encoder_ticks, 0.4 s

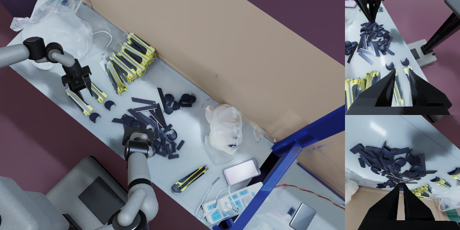R joints -87 24 -108 -90 -67 -20 -19, 420 -29 94, 32 20 -92, -54 84 0, 10. L joints -34 71 -44 -99 20 -19 -77, 373 209 126, -24 -65 -72, -94 33 1, 30. Camera 318 -282 1368, 17 17 -97, 71 -71 0
1061,2326,822,1023,1285,1816,1834,10,1667,2856,1544,925,2278,1827,1177,30

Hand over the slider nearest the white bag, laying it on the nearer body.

1047,2296,818,1015,1233,1794,1876,0,1667,2829,1537,915,2283,1843,1181,29
